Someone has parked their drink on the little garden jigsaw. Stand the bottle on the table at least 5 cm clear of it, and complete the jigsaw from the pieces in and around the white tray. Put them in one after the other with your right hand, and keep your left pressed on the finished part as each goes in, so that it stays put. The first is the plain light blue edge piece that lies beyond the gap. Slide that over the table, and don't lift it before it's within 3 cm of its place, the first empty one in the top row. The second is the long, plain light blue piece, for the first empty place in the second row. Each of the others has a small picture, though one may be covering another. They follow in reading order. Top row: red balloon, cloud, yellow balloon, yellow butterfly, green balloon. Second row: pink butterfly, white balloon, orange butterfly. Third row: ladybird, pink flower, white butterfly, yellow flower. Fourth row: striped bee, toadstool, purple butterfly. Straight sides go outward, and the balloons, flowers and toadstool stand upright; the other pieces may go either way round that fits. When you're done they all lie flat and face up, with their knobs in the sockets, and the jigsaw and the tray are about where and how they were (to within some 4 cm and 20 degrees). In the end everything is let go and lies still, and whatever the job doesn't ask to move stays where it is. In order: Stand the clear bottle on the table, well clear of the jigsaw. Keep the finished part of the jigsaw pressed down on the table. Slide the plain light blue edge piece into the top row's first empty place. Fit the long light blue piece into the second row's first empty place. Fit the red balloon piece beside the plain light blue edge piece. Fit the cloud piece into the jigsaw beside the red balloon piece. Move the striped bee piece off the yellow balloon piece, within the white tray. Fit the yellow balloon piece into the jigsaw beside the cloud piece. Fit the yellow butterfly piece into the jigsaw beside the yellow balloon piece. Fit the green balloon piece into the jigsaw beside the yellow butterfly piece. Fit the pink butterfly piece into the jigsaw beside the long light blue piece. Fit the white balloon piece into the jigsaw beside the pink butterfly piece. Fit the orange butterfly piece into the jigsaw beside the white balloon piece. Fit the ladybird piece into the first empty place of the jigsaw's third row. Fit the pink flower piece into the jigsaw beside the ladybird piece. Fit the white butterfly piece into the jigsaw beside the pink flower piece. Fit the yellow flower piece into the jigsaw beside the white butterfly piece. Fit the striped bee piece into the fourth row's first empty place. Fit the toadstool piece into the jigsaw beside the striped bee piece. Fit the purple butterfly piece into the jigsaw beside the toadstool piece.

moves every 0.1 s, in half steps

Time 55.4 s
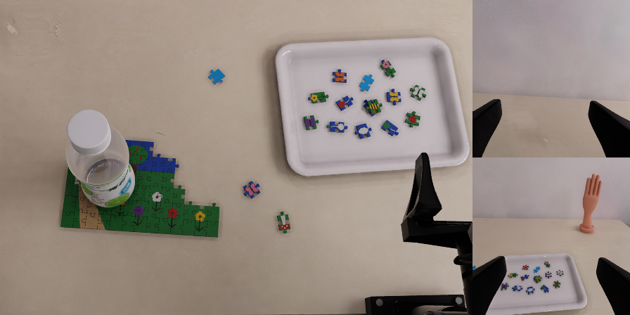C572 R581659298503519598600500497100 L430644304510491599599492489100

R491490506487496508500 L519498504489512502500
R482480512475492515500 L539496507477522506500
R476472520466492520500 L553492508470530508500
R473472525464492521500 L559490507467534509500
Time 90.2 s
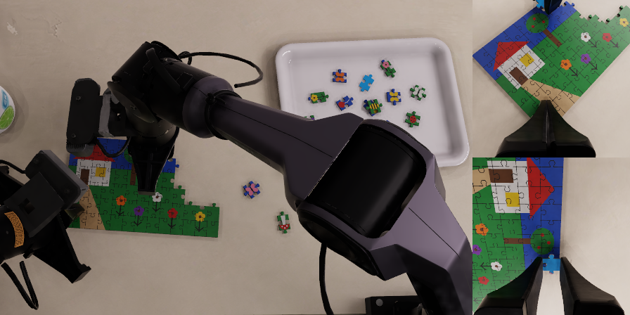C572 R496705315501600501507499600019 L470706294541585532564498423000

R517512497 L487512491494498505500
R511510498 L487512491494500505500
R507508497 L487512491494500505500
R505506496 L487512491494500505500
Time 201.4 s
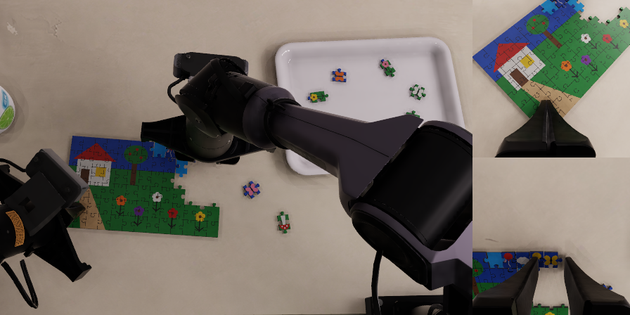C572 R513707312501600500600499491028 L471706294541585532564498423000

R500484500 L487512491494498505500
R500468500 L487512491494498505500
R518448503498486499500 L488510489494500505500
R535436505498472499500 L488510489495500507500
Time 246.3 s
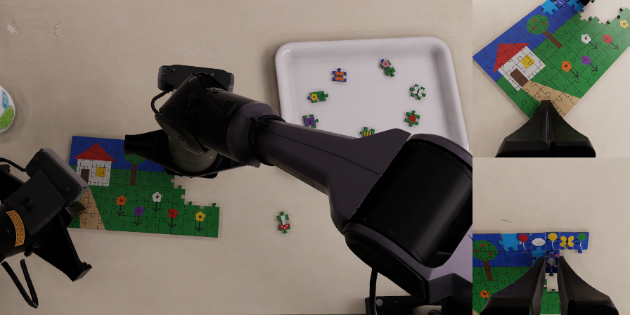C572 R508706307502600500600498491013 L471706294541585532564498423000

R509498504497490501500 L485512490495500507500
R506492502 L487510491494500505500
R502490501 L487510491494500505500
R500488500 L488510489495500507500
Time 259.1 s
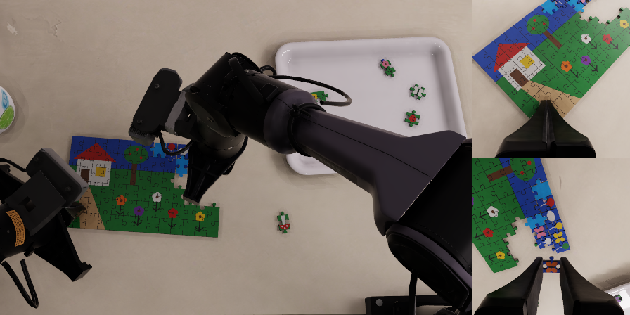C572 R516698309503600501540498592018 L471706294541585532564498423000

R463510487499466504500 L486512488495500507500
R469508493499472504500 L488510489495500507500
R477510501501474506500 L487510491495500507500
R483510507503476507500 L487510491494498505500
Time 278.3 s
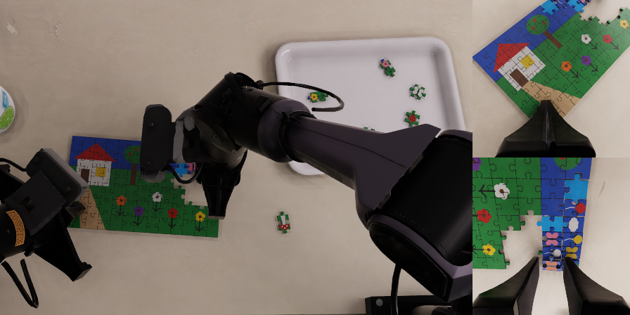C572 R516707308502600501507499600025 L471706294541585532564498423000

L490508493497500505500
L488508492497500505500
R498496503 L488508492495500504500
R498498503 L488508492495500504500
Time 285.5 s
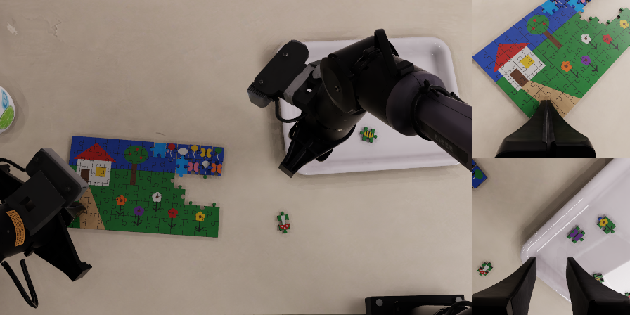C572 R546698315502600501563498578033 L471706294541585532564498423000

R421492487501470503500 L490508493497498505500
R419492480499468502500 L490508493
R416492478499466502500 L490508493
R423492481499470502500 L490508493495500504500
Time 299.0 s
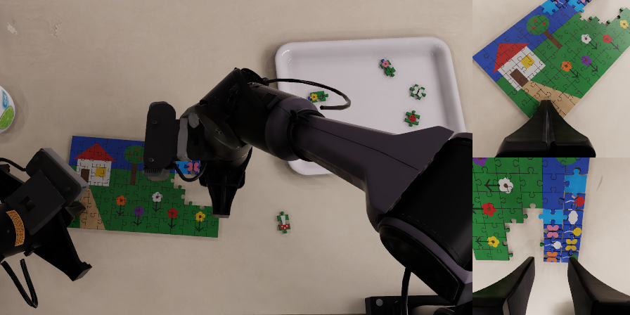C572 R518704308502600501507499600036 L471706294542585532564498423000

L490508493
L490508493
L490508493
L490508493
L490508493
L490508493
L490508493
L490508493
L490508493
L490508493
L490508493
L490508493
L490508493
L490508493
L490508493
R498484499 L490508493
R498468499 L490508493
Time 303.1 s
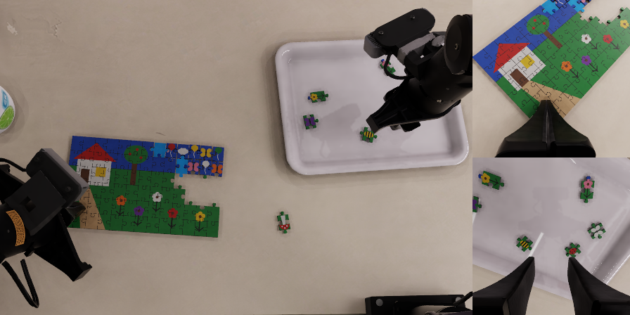C572 R579696324500600501589499546036 L471706294541585532564498423000

R536512511497520498500 L491508492
R530518509497522498500 L491508492
R528522509497524498500 L490508493
R525520510498520499500 L490508493
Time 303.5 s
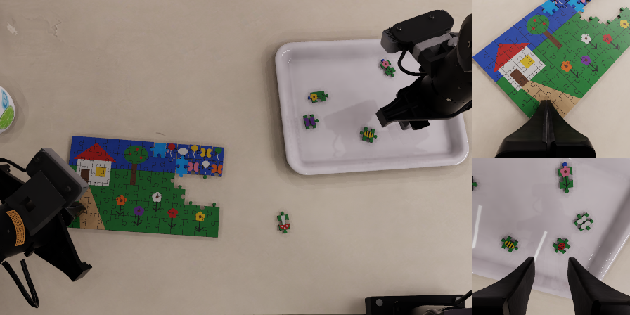C572 R584698324501600499594499535036 L471706294541585532564498423000

R516520511500518500500 L490508493
R510520510500516500500 L491508492
R505522506500518500500 L491508492
R505522503498518499500 L491508492
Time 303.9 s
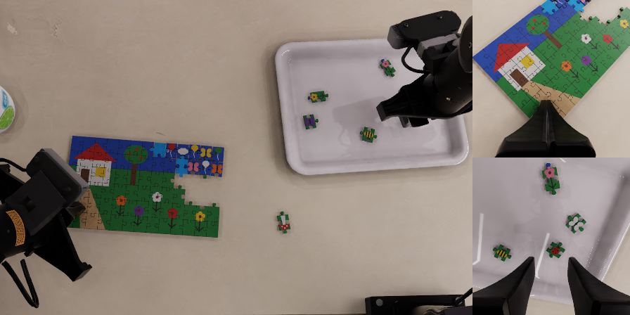C572 R585700325501600500596499526036 L471706294541585532564498423000

R504522501497514501500 L490508493
R504518498496508499500 L490508493
R502514497 L490508493
R502512497 L491508492
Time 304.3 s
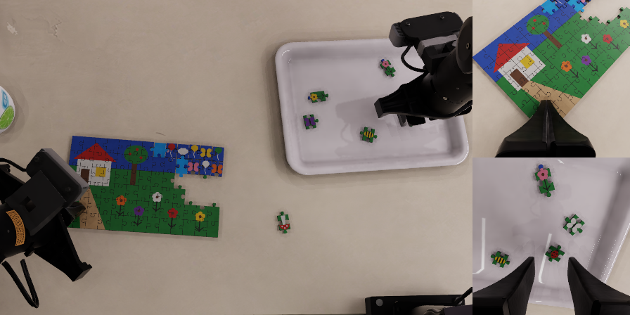C572 R585702325501600500598499522036 L471706294541585532564498423000

R502510497 L491508492
R502510497 L491508492
R502510497 L490508493495498504500
R504508498 L490508493
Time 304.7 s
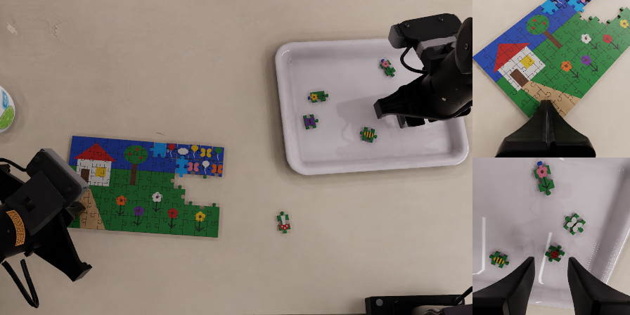C572 R585703325501600499598499522036 L471706294541585532564498423000

R503504499 L490508493
L491508492
L491508492
L490508493
L490508493
L490508493
R502498501502516501500 L491508492
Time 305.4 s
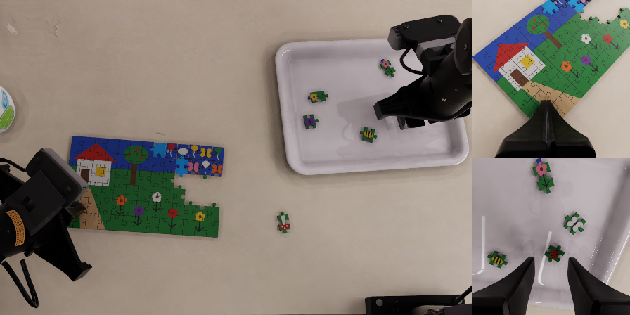C572 R585703325501600499598499521036 L471706294541585532564498423000

R501500503502532501500 L491508492
R501500503502544501500 L491508492
R499500502502550501500 L490508493
R499500502501550503500 L490508493
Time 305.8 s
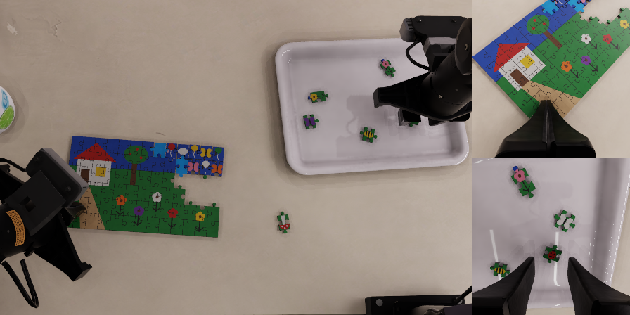C572 R585703325501600499600499498036 L471706294541585532564498423000

R497500501501550503500 L490508493
R497500501499548502500 L491508492
R497500501501550503500 L491508492
R497498501501550503500 L490508493
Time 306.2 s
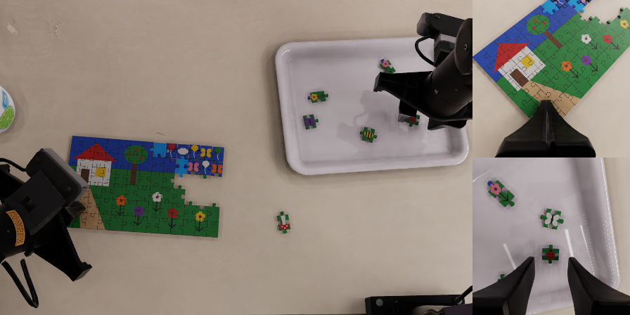C572 R585703325501600499596499471036 L471706294541585532564498423000

R496498502502550501500 L490508493
R496498502501550503500 L490508493
R496498502501550503500 L491508492497500505500
R496498502502548501500 L491508492497500505500
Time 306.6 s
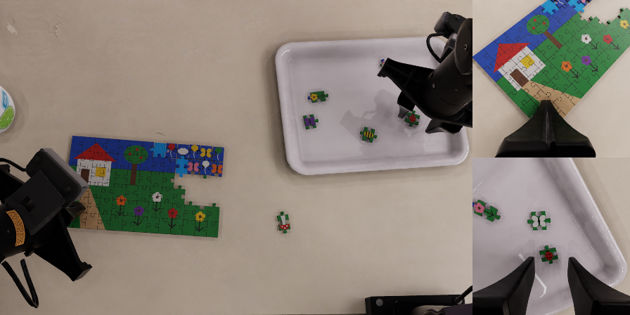C572 R585703325501600499584498445036 L471706294541585532564498423000

R495498504501550503500 L490508493497500505500
R495498504501550503500 L490508493
R497498505501548503500 L490508493
R495498504502548501500 L490508493
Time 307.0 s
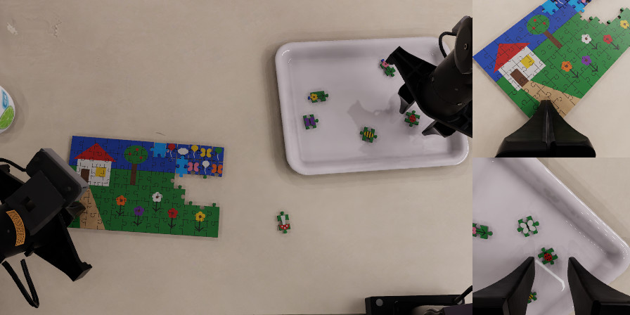C572 R585703325501600499566499425036 L471706294541585532564498423000

R495498504501550503500 L490508493
R495498504501550503500 L491508492
R495498504501548503500 L491508492
R494498505501548503500 L490508493
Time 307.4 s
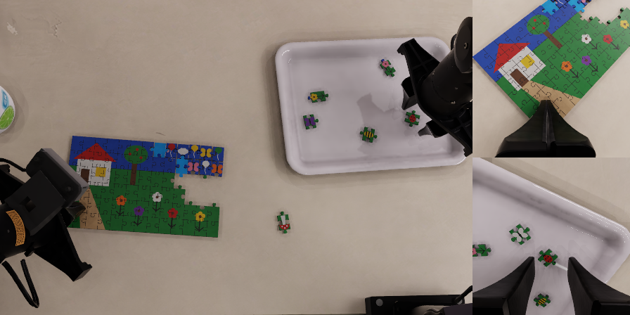C572 R585703326500600499543499410036 L471706294541585532564498423000

R494498505501550503500 L490508493
R493498503501550503500 L490508493
R493498503501550503500 L490508493
R493498503501550503500 L491508492
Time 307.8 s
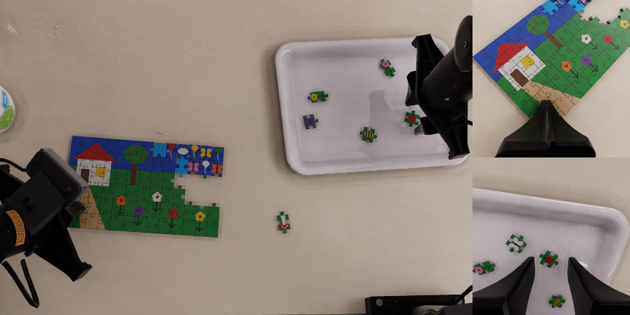C572 R585703326500600499516499401036 L471706294541585532564498423000

R493498503501550503500 L491508492
R493498503501550503500 L490508493
R495498504501548503500 L490508493
R494498505501548503500 L490508493
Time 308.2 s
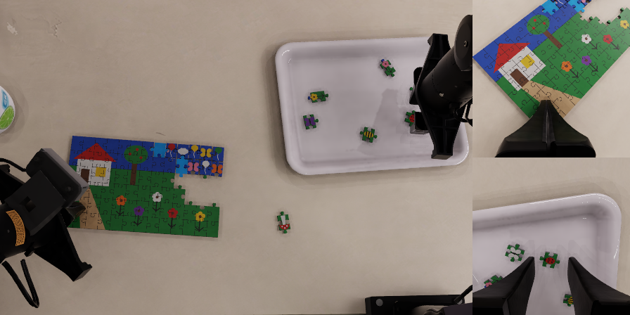C572 R585703326500600499488499401036 L471706294541585532564498423000

R494498505501550503500 L491508492
R493498503501534503500 L491508492
R493498503502518501500 L490508493
R493498503 L490508493
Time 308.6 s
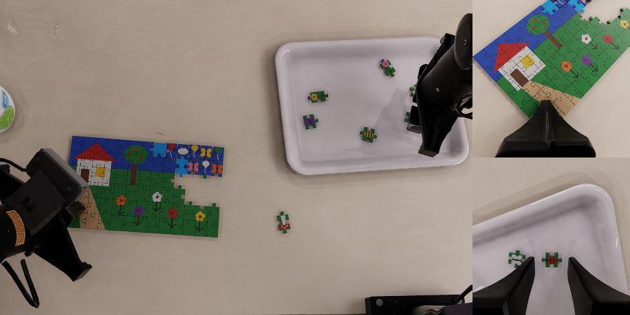C572 R585703327500600500471500404036 L471706294541585532564498423000

R493498503 L490508493
R494498501 L490508493
R494498501 L491508492
R494498501 L491508492
R494498501 L490508493
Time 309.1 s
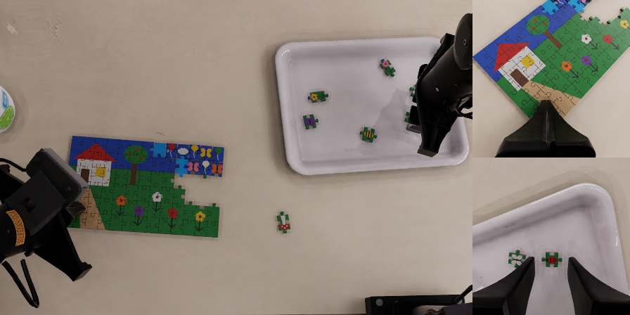C572 R585703327500600500470500404036 L471706294541585532564498423000

R496498502 L490508493
L490508493
L491508492
L491508492
L490508493
R496508502 L490508493
R492516502 L490508493
R493520500 L491508492
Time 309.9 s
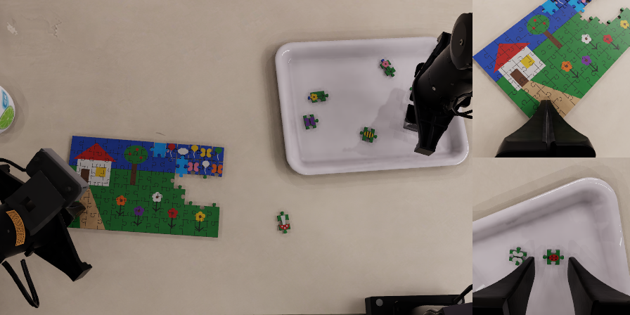C572 R584704328500600501471501404036 L471706294541585532564498423000

R495524497 L491508492
R498524492 L490508493
R500524490 L490508493
R499518487 L490508493
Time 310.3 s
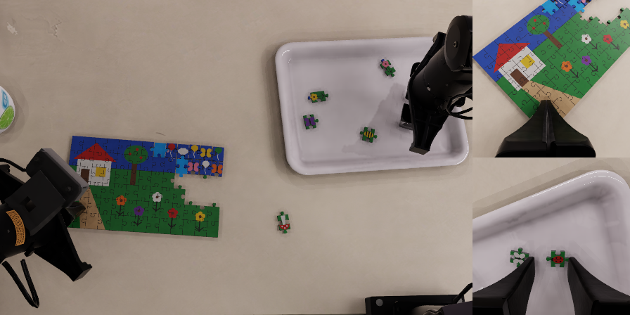C572 R584706329500600502471502404036 L471706294541585532564498423000

R500514486494500501500 L490508493
R500512486494500501481 L491508492
R500512486494500501481 L491508492
R500512486494500501490 L490508493
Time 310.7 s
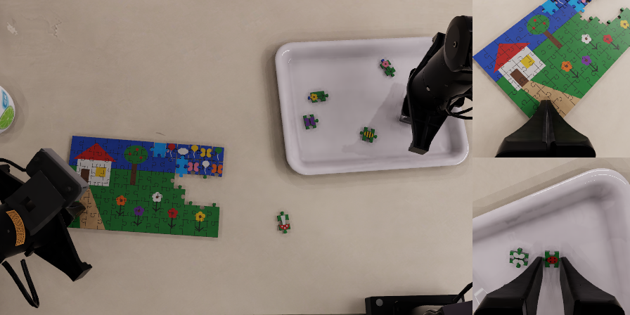C572 R584706329500600502470502405018 L471706294541585532564498423000

R500512486 L490508493
R502510487 L490508493
R501510488 L491508492
R499510487 L491508492
R501500488 L490508493
R501492488 L490508493
R500474490 L490508493
R500458490 L490508493
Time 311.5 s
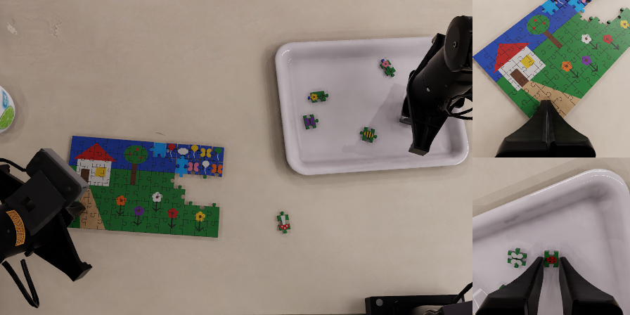C572 R583706328500600500471500404017 L471706294541585532564498423000

R486442488496484499500 L491508492
R473428496501468498500 L491508492
R449440496506458499500 L490508493
R430458495507456500500 L490508493
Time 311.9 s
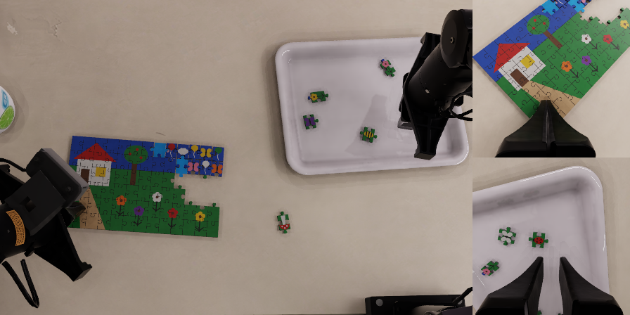C572 R578700325500600497486497401017 L471706294541585532564498423000

R435472496507466500500 L490508493
R432480489504466501500 L491508492
R427480486507464500500 L491508492
R432480489507468500500 L490508493
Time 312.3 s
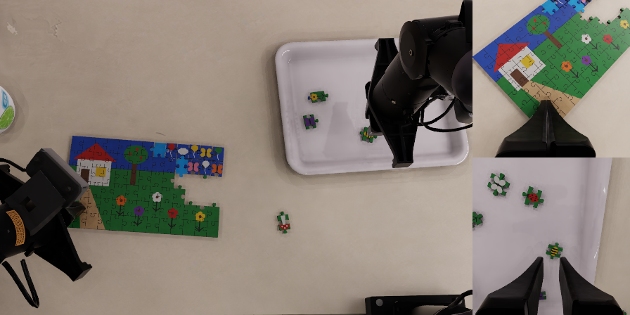C572 R567699321500600497507497400017 L471706294541585532564498423000

R428480489506468502500 L490508493
R422480490508466503500 L490508493
R430480493508468503500 L491508492
R426480490508466503500 L491508492
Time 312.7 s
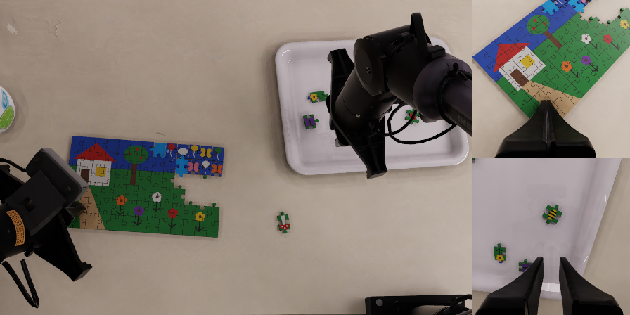C572 R555699317500600496525496403017 L471706294541585532564498423000

R420480489508464503500 L490508493
R428480491508468503500 L490508493
R424480494508468503500 L490508493
R417478496508466503500 L491508492
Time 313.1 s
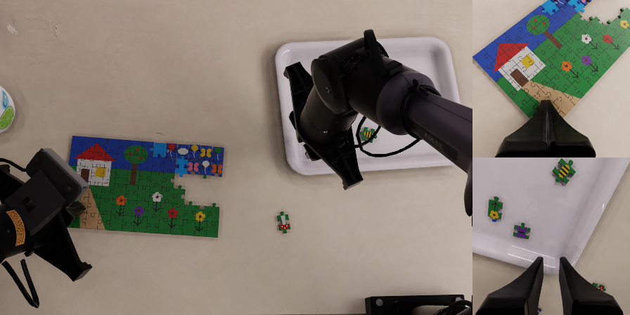C572 R544699313501600497542497409017 L471706294541585532564498423000

R423480498508468503500 L491508492
R421482491505466503500 L490508493
R419484487503464502500 L490508493
R426482490503468502500 L490508493
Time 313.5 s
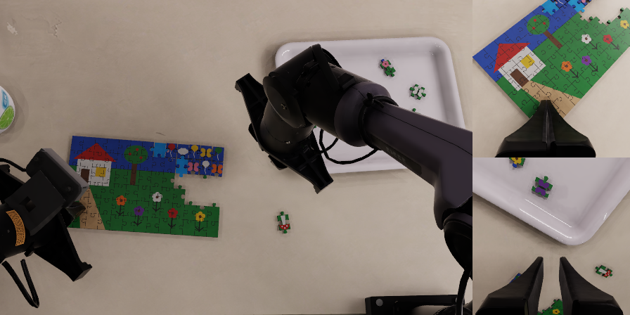C572 R532699310501600498559498420017 L471706294541585532564498423000

R422482490503468502500 L491508492
R416482488503464502500 L491508492
R423482488503468502500 L490508493
R420482486503466502500 L490508493
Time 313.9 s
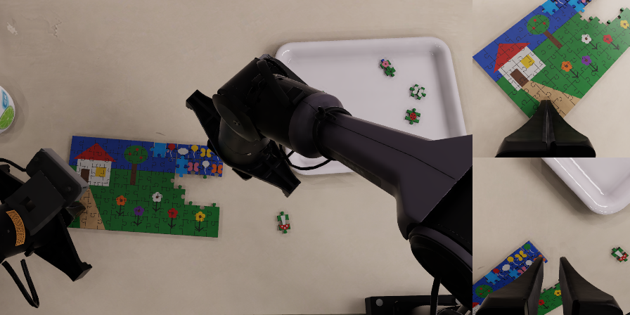C572 R520699307501600498573498432017 L471706294541585532564498423000

R415482485503464502500 L490508493
R425480489502468504500 L491508492
R421480487502466504500 L491508492
R420480486502466504500 L490508493
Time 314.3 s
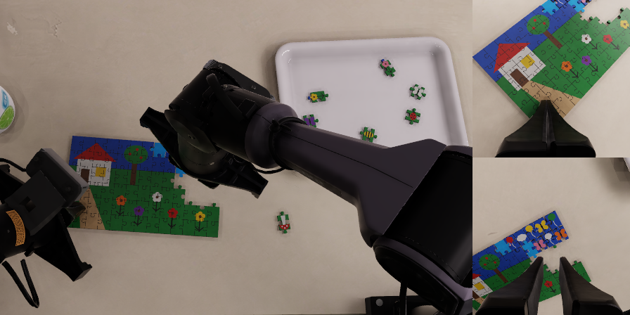C572 R509699304502600498585498447017 L471706294541585532564498423000

R426480488503468502500 L490508493
R438492488503464502500 L490508493
R450500492503462502500 L490508493
R465500498503468502500 L491508492
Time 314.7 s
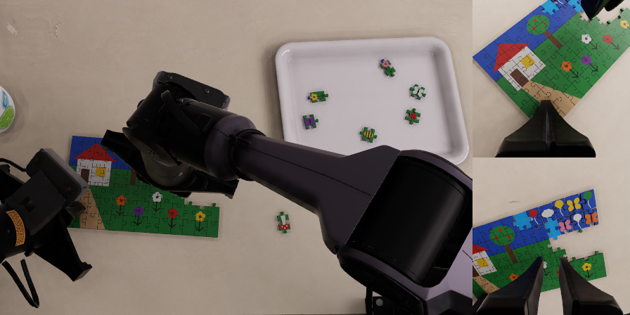C572 R501701301503600497593496464017 L471706294541585532564498423000

R478502504504470505500 L491508492
R486502510505472506500 L490508493
R489502512505474506500 L490508493
R493504510504476505500 L490508493
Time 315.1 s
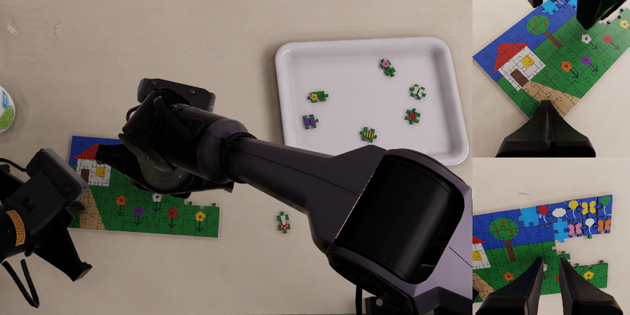C572 R500704300503600498598497479017 L471706294541585532564498423000

R493498510504484505500 L491508492
R496496512504486505500 L491508492
R500496514504486505500 L490508493
R504498515505486503500 L490508493
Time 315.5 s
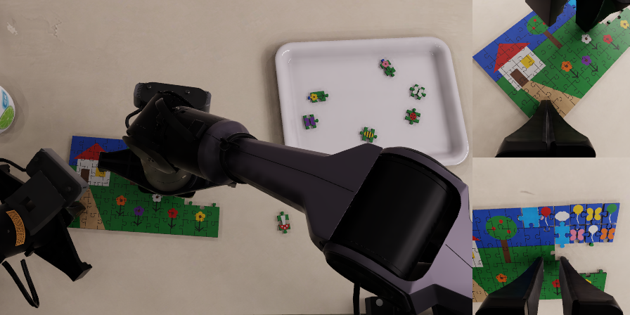C572 R501706301503600498599497488017 L471706294541585532564498423000

R501496513505490503500 L490508493
R496492512502494504500 L491508492
R494488513504498505500 L491508492
R494486513 L490508493
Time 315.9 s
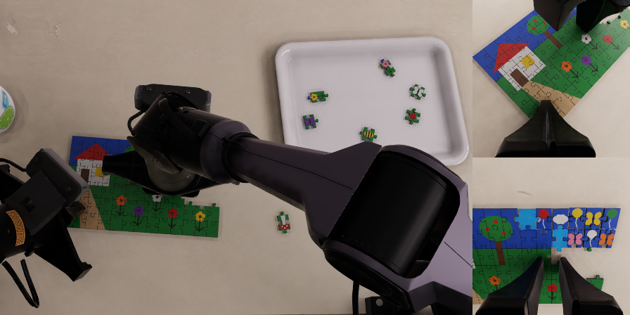C572 R502707301503600498600497492017 L471706294541585532564498423000

R492486512 L490508493
R492484512 L490508493
R493484510 L491508492
R493486507 L491508492
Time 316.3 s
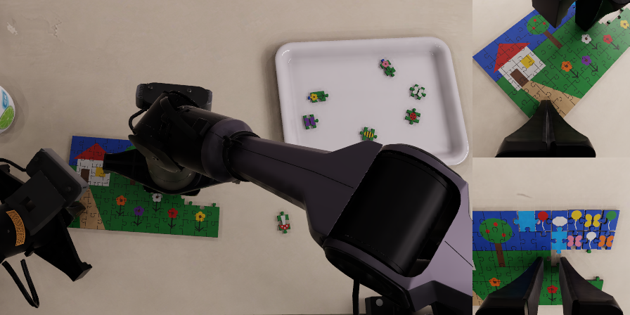C572 R502707301503600498600497491017 L471706294541585532564498423000

R493486507 L490508493
R494490505 L490508493
R494492505 L490508493
R495496504 L491508492
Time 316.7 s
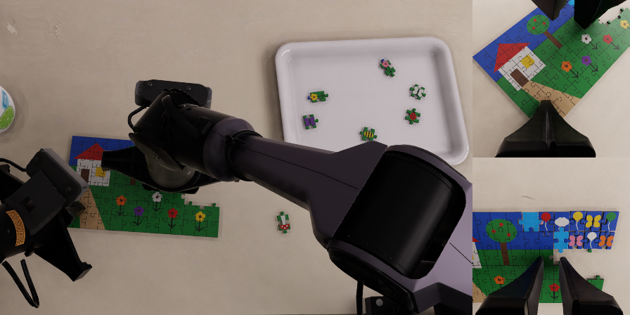C572 R501706302501600499600499491017 L471706294541585532564498423000

R496498502 L491508492
L490508493
L490508493
R500486500 L490508493
R500472500 L491508492
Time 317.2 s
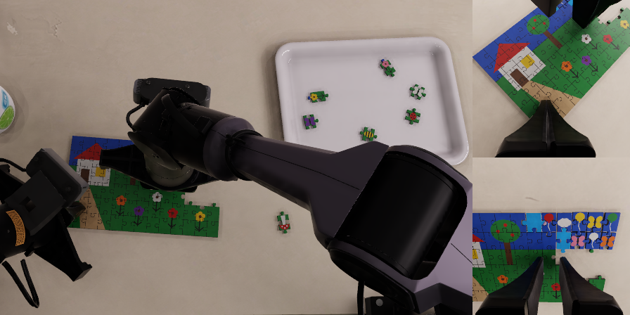C572 R501704302500600500600500491017 L471706294541585532564498423000

R501456498 L491508492
R504448498 L490508493
R523464502498500496540 L490508493
R541484507498500496540 L490508493
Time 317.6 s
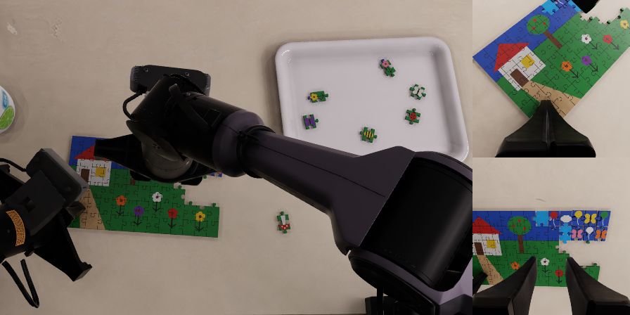C572 R500697303498600500600502491041 L471706294541585532564498423000

R569500513499500494540 L491508492
R587508514497498493540 L491508492
R591510517497498493536 L490508493
R590508521498498496519 L490508493
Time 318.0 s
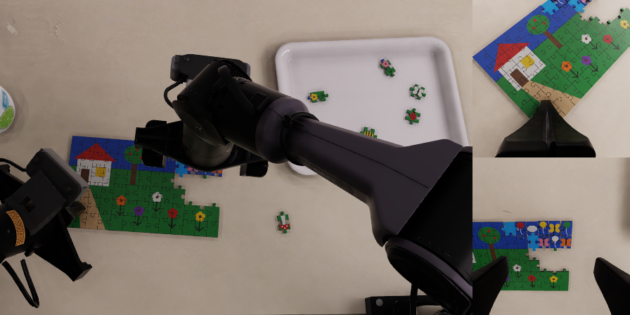C572 R513696306500600499599500490097 L471706294541585532564498423000

R590508521499496497506 L490508493
R591508519 L491508492
R592508518 L491508492
R592508518 L490508493
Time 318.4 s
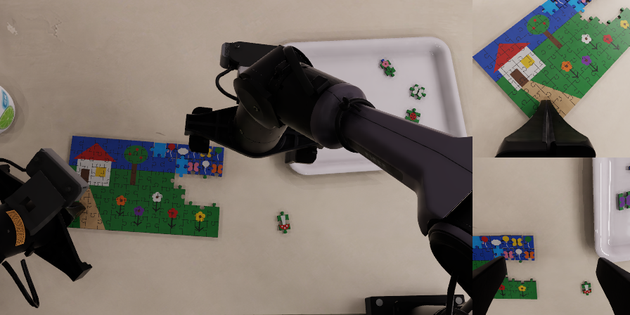C572 R527696311499600499600501490099 L471706294541585532564498423000

R591508519 L490508493
R562508509 L490508493
R558508508499498494500 L491508492
R556506507 L491508492
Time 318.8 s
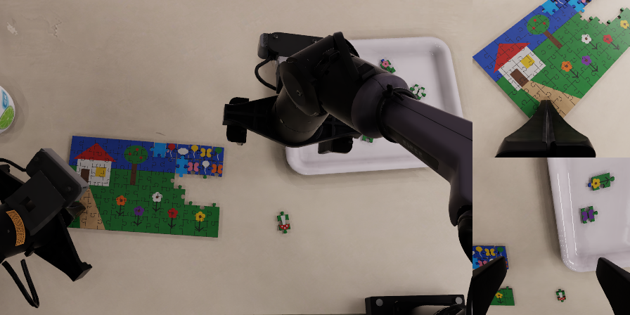C572 R537696314500600500600500490099 L471706294541585532564498423000

R559506507 L490508493
R553508505 L490508493
R543508501 L490508493
R533508498 L490508493
